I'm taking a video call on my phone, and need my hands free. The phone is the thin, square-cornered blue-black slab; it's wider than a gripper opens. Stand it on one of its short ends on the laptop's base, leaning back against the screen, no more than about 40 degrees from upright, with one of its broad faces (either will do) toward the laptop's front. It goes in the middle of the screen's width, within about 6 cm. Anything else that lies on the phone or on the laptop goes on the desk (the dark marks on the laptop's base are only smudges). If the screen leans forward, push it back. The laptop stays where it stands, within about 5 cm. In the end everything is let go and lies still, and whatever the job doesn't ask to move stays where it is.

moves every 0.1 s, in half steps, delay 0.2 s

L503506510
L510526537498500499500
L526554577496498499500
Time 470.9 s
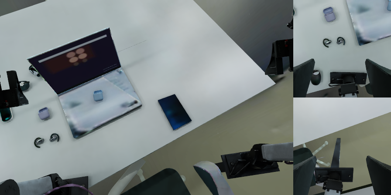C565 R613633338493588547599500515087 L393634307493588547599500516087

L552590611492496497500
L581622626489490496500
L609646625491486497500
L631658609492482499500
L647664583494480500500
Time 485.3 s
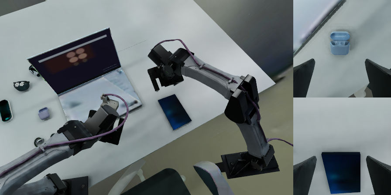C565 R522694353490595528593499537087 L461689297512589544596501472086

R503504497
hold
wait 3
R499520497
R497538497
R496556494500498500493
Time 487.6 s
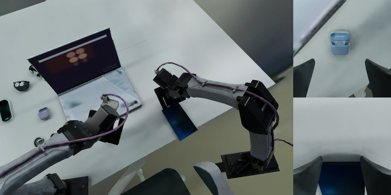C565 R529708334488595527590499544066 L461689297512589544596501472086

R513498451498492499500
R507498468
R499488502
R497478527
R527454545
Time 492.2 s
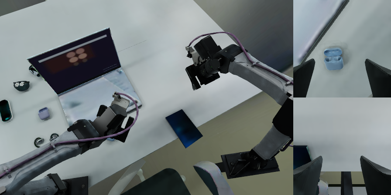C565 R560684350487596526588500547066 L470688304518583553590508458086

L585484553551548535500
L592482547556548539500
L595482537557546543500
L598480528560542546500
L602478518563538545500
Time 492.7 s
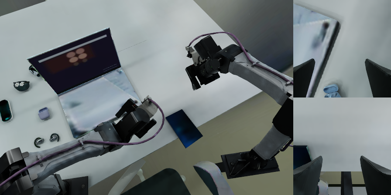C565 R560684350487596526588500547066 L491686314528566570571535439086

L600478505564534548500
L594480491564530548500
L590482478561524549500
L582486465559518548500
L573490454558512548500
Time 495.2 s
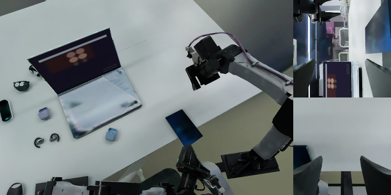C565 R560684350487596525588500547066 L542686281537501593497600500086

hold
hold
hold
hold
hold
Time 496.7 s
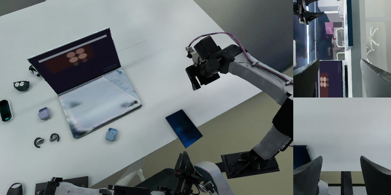C565 R560684350487596525588500547066 L542704276538501593496600500066

L523494561501500496495
L525488557501502496491
L525492549500504500491
L524496546501504503495
L520496545
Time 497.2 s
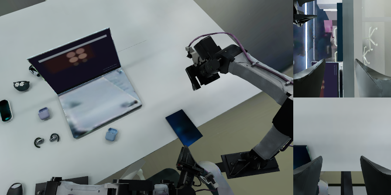C565 R560684350487596525588500547066 L545708284536501593498600500047

L515498541501502498493
L515498535502502501493
L514496532
L514496532
L512494534
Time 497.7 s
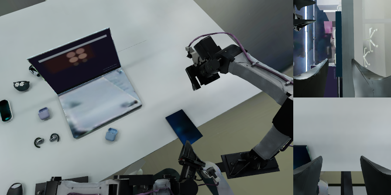C565 R560684350487596525588500547066 L548708290536501593498600500039

L511496536
L509496529
L507496523
L506496519
L505494517
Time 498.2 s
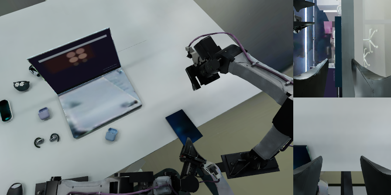C565 R560684350487596525588500547066 L549708293537501593498600500039

L505494517
L505494517
L503496516
L502498511
L501500504
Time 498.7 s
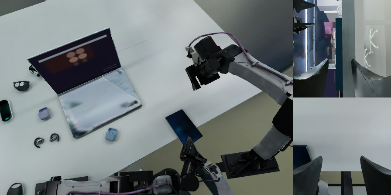C565 R560684350487596525588500547066 L550708294537501593498600500039

hold
hold
hold
L501500498498500499462
L501500498498500499462
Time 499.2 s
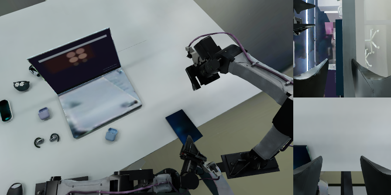C565 R560684350487596525588500547066 L550708295537501593497600501039

L501498498499500497483
L498500499499500497492
L498500499500500500492
L498500499500500500492
hold
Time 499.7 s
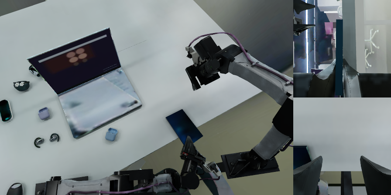C565 R560684350487596525588500547066 L550708295537501593497600500009

hold
L494472500498500499492
L490444503496500499492
L472404514487500494492
L458366523479498482492
L437344540470496464492
L458360534479496457492
L449370537476494454492
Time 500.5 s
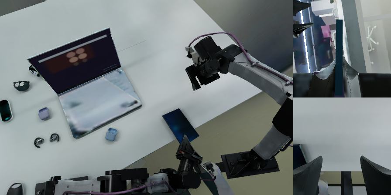C565 R560684350487596525588500547066 L544702296538513592486599492009

L438414531474498465492
L424432535469498466492
L427428540471496460492
L455434527480496466492
L454440522481498468492
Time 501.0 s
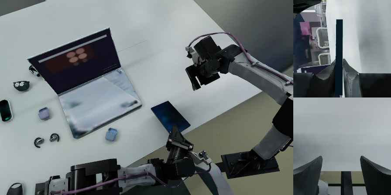C565 R560684350487596525588500547066 L531688303537525590501596473009

L443448523478500471492
L426448531476498472492
L422438541475496468492
L425436538475496468492
L429442533474498470492
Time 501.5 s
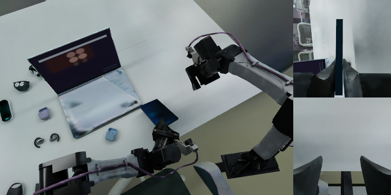C565 R560684350487596525588500547066 L517684309538536585513589456009

L430446531474500470492
L431448529474502470492
L431448529474502470492
L433450528474502470492
L433452528476504471492
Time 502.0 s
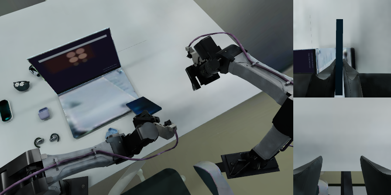C565 R560684350487596525588500547066 L500679317540548578526576440009

L434452526476504472492
L436454524476506472492
L438450525478506471492
L444444527478508471492
L443440529480508472492
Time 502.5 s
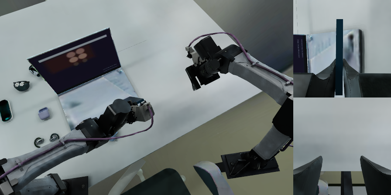C565 R560684350487596525588500547066 L482676323544560567537557426009

L442440533480506472492
L439438536482506473492
L438436538484506473492
L441436541488506475492
L451436544490510475492
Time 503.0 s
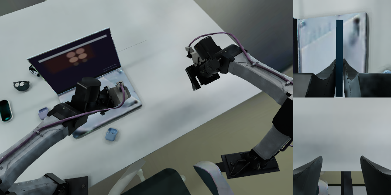C565 R560684350487596525588500547066 L463673329551568552547529417009

L455442550490514475492
L455448556490514475492
L455450563492516474492
L477452547501516479492
L483456554503516480492
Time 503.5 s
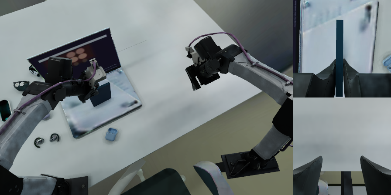C565 R560684350487596525588500547066 L449670336557571541552508415009

L485460554502514482492
L478464562502512482492
L477470553503510486492
L487466542506510487492
L494466540508510488492
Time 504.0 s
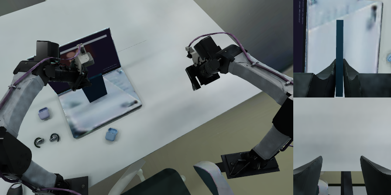C565 R560684350487596525588500547066 L441669345564570532551493414009

L496466537510508489492
L496470535510508489492
L496472528508508490492
L497472527510508491492
L497472527510506491492
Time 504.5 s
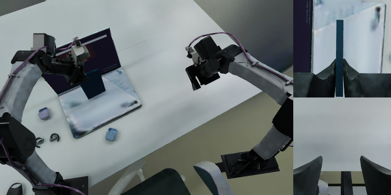C565 R560684350487596525588500547066 L438669351567569528550486414009

L495472526510506491492
L498472523510506491492
L502472520511506493492
L504472514511506493492
L506472513513506494492
